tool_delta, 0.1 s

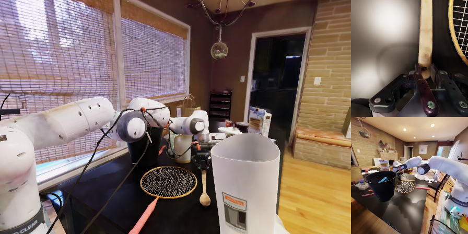R 166 523 925, 8 98 -18, -99 10 14, 23. Camera 539, 0 22 98, 100 -1 0

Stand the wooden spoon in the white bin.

R508495455499500498477
